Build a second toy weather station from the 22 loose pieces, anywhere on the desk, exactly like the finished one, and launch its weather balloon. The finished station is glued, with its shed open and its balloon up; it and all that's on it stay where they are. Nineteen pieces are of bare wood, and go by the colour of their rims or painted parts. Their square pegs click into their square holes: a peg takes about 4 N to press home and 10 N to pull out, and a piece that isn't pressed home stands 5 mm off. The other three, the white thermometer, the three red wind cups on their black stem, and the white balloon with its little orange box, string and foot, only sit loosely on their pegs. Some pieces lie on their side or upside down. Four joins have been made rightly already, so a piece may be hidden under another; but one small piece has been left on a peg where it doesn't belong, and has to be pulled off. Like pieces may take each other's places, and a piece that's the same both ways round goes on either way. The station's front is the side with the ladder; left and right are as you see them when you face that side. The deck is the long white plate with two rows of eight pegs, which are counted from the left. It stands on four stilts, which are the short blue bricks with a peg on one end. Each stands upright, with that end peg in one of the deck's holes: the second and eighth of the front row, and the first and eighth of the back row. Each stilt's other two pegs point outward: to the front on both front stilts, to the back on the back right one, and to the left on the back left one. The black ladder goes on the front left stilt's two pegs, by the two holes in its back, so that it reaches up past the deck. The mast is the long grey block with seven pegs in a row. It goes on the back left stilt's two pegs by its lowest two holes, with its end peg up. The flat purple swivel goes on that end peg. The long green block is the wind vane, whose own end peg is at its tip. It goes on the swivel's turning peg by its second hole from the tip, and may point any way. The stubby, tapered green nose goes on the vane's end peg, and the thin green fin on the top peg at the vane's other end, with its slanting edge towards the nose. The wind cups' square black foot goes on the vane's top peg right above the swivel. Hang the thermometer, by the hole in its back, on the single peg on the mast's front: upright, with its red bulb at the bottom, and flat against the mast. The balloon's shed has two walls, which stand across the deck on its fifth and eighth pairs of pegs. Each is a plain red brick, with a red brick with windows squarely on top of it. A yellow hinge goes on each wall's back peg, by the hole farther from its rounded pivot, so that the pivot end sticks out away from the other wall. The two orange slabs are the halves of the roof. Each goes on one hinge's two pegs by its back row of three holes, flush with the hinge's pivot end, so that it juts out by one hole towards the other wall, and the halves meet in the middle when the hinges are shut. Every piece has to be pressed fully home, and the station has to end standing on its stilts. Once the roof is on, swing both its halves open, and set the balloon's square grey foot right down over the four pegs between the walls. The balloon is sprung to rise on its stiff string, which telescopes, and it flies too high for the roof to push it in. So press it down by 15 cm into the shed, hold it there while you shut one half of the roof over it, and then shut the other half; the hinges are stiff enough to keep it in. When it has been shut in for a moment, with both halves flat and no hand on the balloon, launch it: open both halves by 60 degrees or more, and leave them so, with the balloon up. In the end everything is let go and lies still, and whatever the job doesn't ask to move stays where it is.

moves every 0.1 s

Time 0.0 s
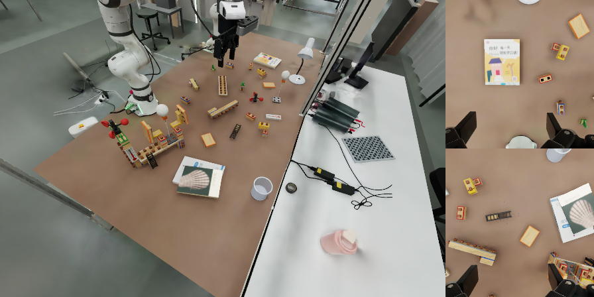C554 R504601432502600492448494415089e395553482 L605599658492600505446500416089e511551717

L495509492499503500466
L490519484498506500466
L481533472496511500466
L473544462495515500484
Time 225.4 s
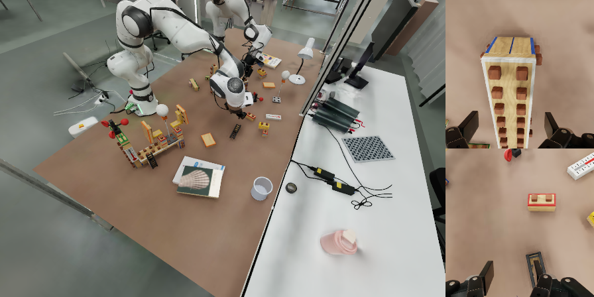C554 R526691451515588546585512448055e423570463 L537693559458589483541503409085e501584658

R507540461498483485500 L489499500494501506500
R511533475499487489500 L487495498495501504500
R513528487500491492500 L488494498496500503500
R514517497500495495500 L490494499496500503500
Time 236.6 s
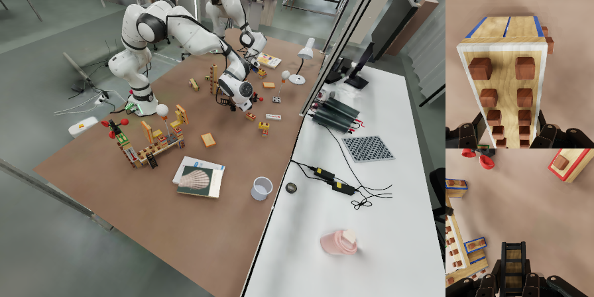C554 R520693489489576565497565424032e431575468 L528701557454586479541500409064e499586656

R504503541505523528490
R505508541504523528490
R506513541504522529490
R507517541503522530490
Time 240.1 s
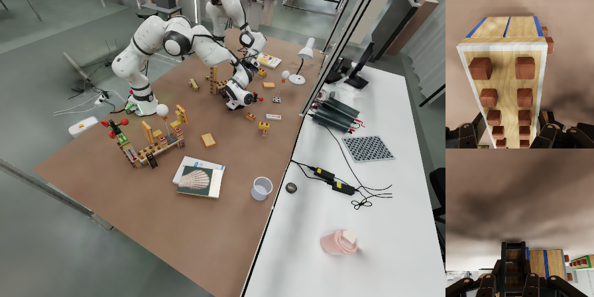C554 R513708533467551579408500461032e447592479 L528701557454587479541500409064e499586656

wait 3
R498500501
R496501502500499501490
R495502503
R494503504
R494503504
R495503503
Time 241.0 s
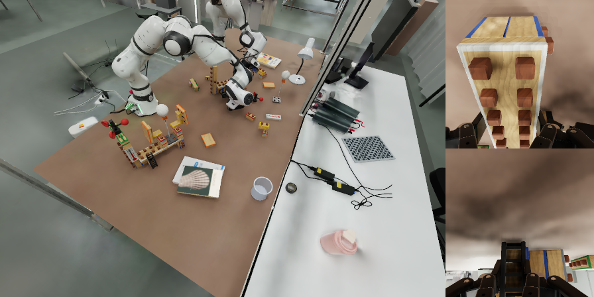C554 R513708534466551579408500461032e448592480 L528701557454587479541500409064e499586656

R495502502
R496501501
R496501501
R496501501
R496501501
R496501501
R496501501
R497501501
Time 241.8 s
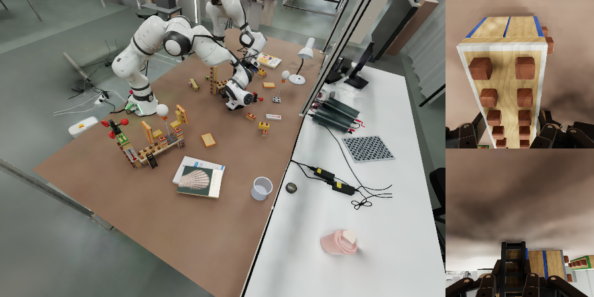C554 R512709534466551579408500460032e448593480 L528701557454587479541500409064e499586656

R497500501
R497500501
R497500501
R497500501
R497500501
R497500501
R497500501
R497500501
R498501500
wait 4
R500502498
R499502499
R499502500
R498502501
R498502502
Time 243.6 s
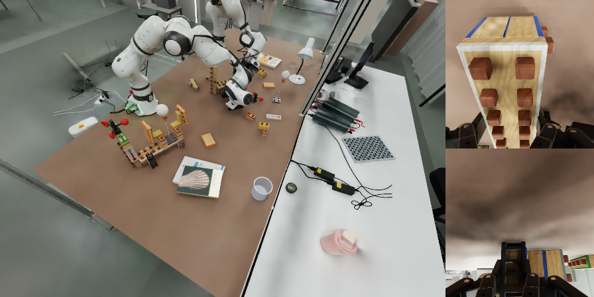C554 R512709534466550579408500460032e448592480 L528701557454587479541500409064e499586656

R498502502
R498502502
R499502502
R499502503
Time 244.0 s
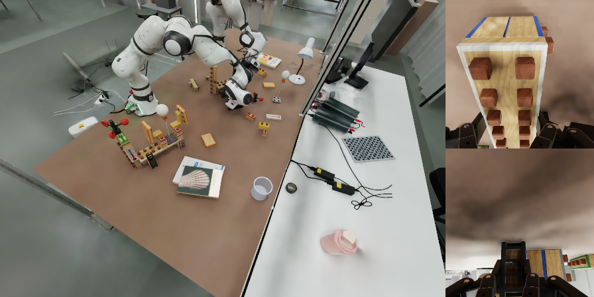C554 R511709535465550579408500460032e447592480 L528701557454587479541500409064e499586656

R499502503
R499502502
R499502502
R499502501
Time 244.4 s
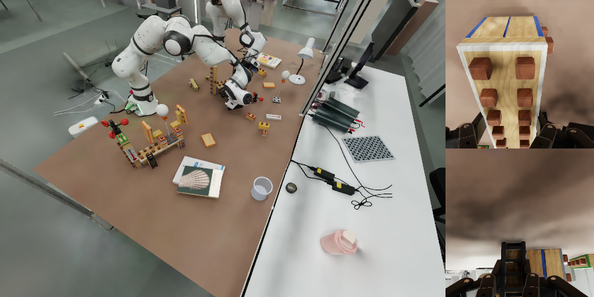C554 R511709535465550579408500460032e447592480 L528701557454587479541500409064e499586656

R499502501
R499502501
R499502501
R498503500
R498502500
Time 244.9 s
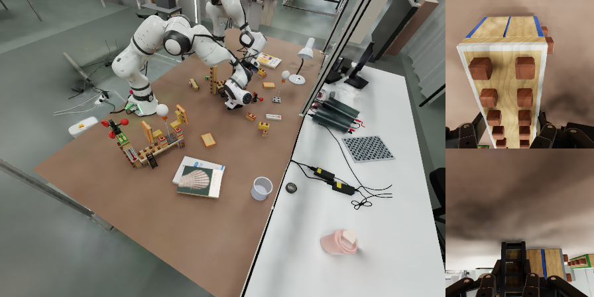C554 R510709536465550579408500460032e447592480 L528701557454587479541500409064e499586657

R498502500
R499502500
R500502500
R501502500
R502502501
R503502501
R503502501
R503502501
R504502501
R504502502
R505502502
R505502502
R505502502
R505502501
R504502501
R503502500
R502502500
R502502501
R501502502
R501502502
R501502503
R501502503
R501502503
R501502503
R501502503
R501502502
R501502502
R501502502
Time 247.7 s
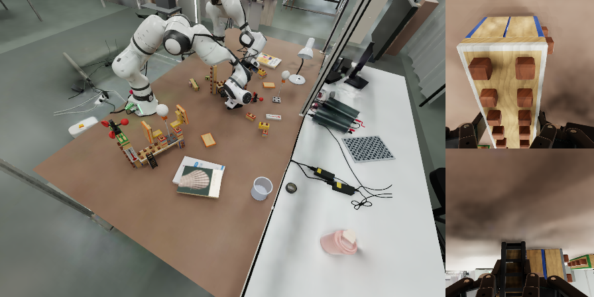C554 R510709537465550579408500460032e447591480 L528701557454586479541500409064e499586657

R501502502
R501502502
R501502502
R501502502
R501502502
R501502502
R500502503501500500490
R498501504
R497501509 L502500496
R495501514 L502500492
R494501517 L503500490
R493501520 L503500487
R494501519 L504500486
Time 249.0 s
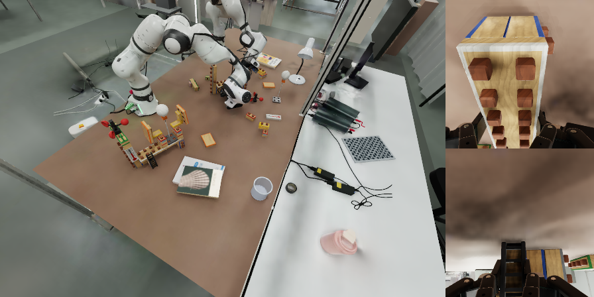C554 R510709537466551579408500460032e447591481 L528701558453586480540500408064e499586657

R495501518 L504500485
R495501517 L505500485
R495501516 L505500485
R495501516 L505500485
R495501516 L505500485
R495501516 L505500485
R495501516 L505500485
R495501516 L505500485
R495501516 L505500485
R496501513 L504500487
R497501510 L504500490
R498501507 L503500492
R499501505 L503500494
R500501502 L503500496
R501501499 L502500498
L502500498
L502500497
L502500497
L502500497
L502500497
L502500497
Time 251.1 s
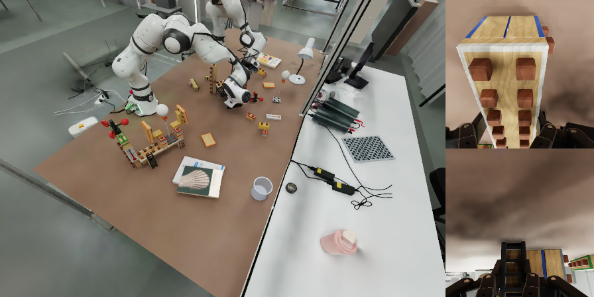C554 R510709538466551579408500460032e447591481 L527701558453586480540500408064e499586657

L502500497
L502500497
L502500497
L502500497
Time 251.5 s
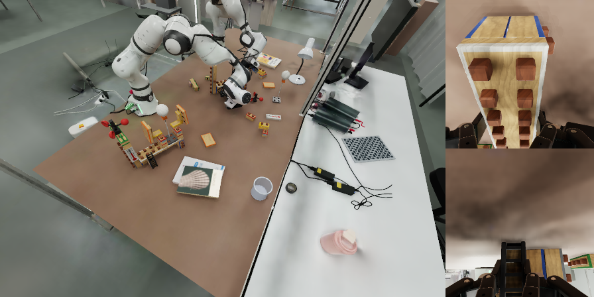C554 R510709537465550579408500460032e447592480 L527701558453586480540500408064e499586657

L502500497
L502500497
L502500497
R500501502 L502500497
R499501503501499500490 L502500497
R497501508 L503500492499498499490
R495501514501498501490 L504500488
R494501517 L505500484498498498490
R493501521499498500490 L505500482497498498490
R493501521500497500490 L505500482497498498490
R493501520501496501490 L505500482497498498490
R493501520502496501490 L505500482497498498490
R494501519503497502490 L505500482497498498490
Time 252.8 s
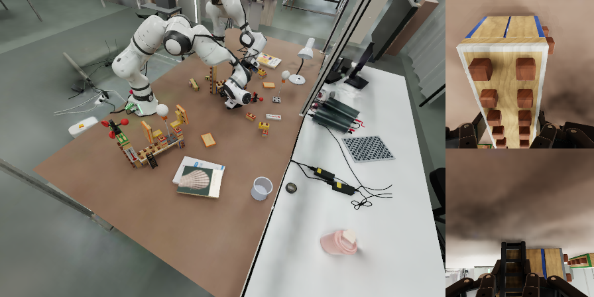C554 R509709538464549580409500459032e447592480 L527701558453586480540500408064e499586657

R494501519503498502490 L505500482497498498490
R494501519502500502490 L505500482497498498490
R494501519501501501490 L505500482497498498490
R494501519499501500490 L505500482497498498490
R494501519499500500490 L505500482497498498490
R494501519498499500490 L505500482497498498490
R494501519499498500490 L505500482497498498490
R494501519499497500490 L505500482497498498490
R494501519500498500490 L505500482497498498490
R494501519500499501490 L505500482497498498490
R495501515 L505500485498498498490
R496501512499500500490 L504500488
R497501509 L504500490499498499490
R498501507 L503500493
R498501506 L503500493
R499501504 L503500495
R500501501 L503500497500499499490
L502500497
L502500497
L503500497
L502500497
L502500497
L503500497
L503500497
L502500497
L502500497
L503500497
L502500497
L502500497
L503500497
L503500497
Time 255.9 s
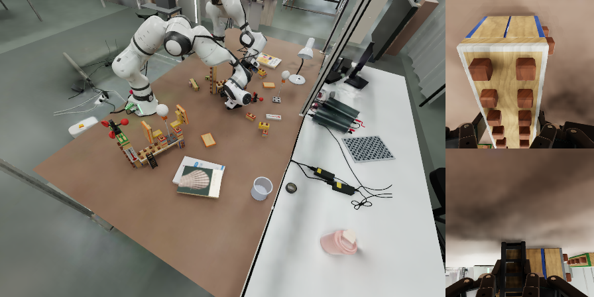C554 R509709538464548580409500459032e448593480 L527701558453586480540500408064e499586657

R500501501499501500514 L502500497
R500501501499501500514 L502500497
R500501501499501500514 L503500497
R500500500499500500508 L503500497
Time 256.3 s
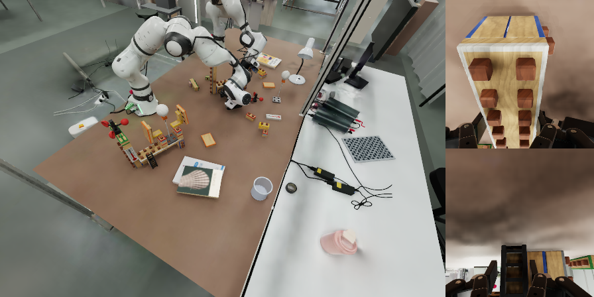C554 R509710539464548580409500459046e448593480 L527701558453586480540500408064e499586657

R500496498 L502500497
R501493495 L502500497
R502491495 L503500497
R502491495 L503500497
R502491495 L502500497
R502491495 L503500497
R502491495 L503500497
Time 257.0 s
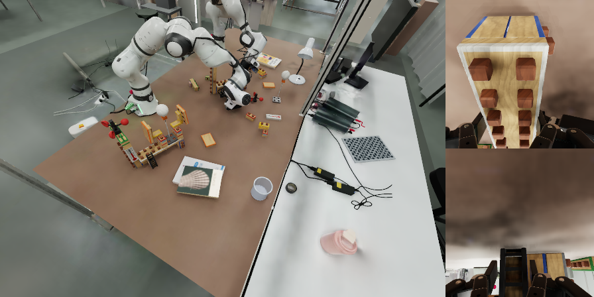C554 R509711539464548580409500459046e448594480 L527701558453586480540500408064e499586657

R505486486 L502500497
R508481478500500500500 L502500497
R512478468499499499500 L503500497
R514477463498499499500 L503500497
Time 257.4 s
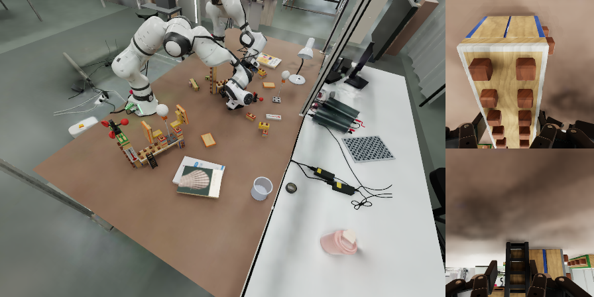C554 R512708534465550579409502459046e448593479 L527701558453586480540500408064e499586657

R522480456492497494509 L502500497
R529482452486495489509 L502500497
R536484448480493484509 L503500497
R541486446476492480500 L503500497
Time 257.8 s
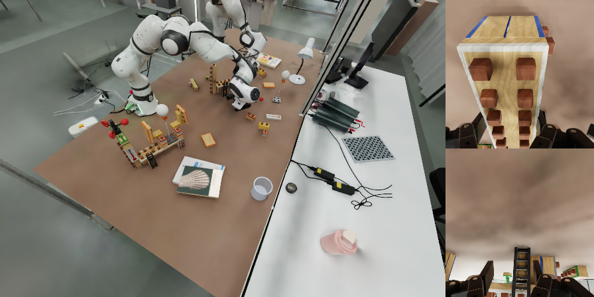C554 R522704519469564570411507454055e446590478 L527701558453586480540500408064e499586657

R543488445473490479500 L502500497
R543489445472488479500 L503500497
R543491445472487479500 L503500497
R544492444472486480500 L502500497
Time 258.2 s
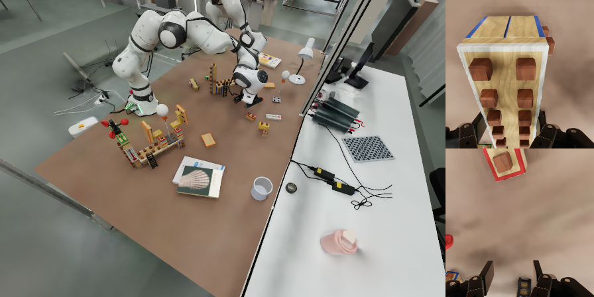C554 R537701501480587545419511443055e444586482 L527701558453586480540500408064e499586657

R543493443472485482500 L502500497
R542493443472485483500 L502500497
R539493448474486486500 L502500497
R535494454476487488500 L502500497
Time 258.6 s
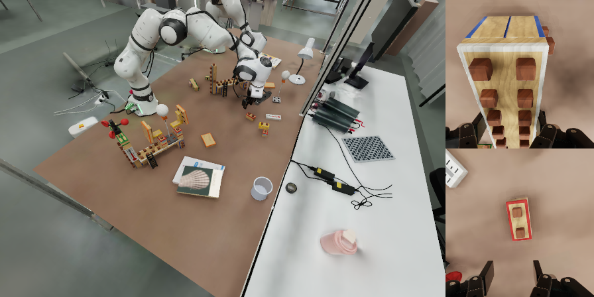C554 R550698485493599516429507430055e444586486 L527701558453586480540500408064e499586657

R527502465482490492500 L503500497
R521510473486492494500 L502500497
R513513483491495497500 L502500497
R508512489495496499500 L502500497
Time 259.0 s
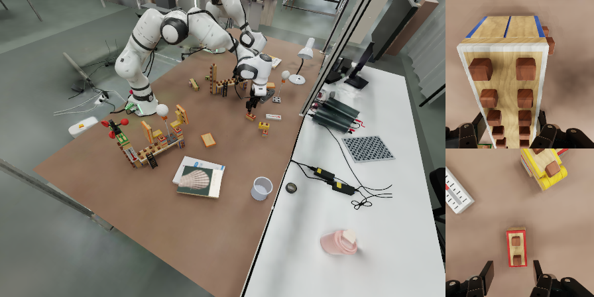C554 R555699478500600503434502425055e445586488 L527701558453586480540500408064e499586657

R505507493497497500500 L502500497
R504503494498498500500 L502500497
R504502494 L502500497
R503502495 L502500497
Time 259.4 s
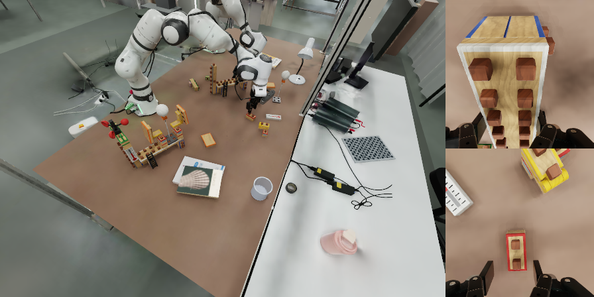C554 R556700477500600502435501424055e445587488 L527701558453586480540500408064e499586657

R503502496 L502500497
R503503496 L502500497
R503503496 L503500497
R502503496 L502500497
R502503496 L502500497
R502503496 L502500497
R502503496 L502500497
R502503496 L502500497
R502503496 L502500497
R502502498 L502500497
R501501499 L502500497
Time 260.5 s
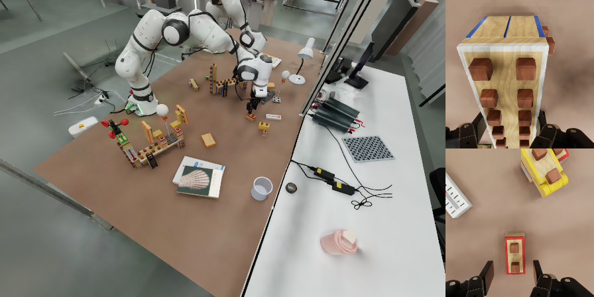C554 R556700476500600501435501424055e446588488 L527701558453586480540500408064e499586657

L502500497
L502500497
L502500497
L502500497
L502500497
L502500497
L502500497
L502500497
L502500497
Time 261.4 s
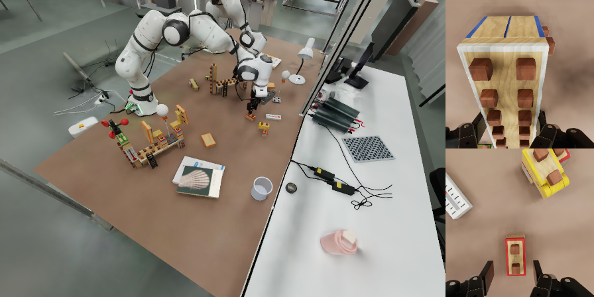C554 R556701476500600500436500423055e446589488 L527701558453586480540500408064e499586657

R492501509504502502460 L503500497
R485503518508504504460 L502500497
R475506532515508507460 L502500497
R467508544521512509475 L503500497
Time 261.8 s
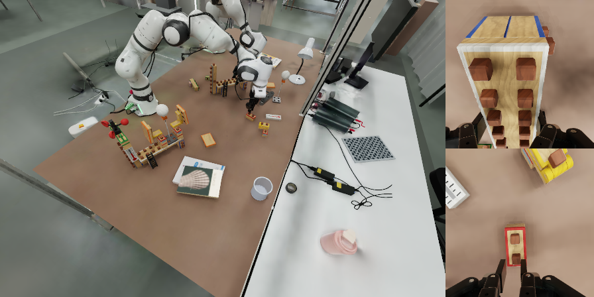C554 R552702481495600507434502425018e446589488 L527701558453586480540500408064e499586657

R458510552525515512489 L502500497
R452509556527516514500 L503500497
R449508559527517516500 L502500497
R448506561527517518500 L503500497
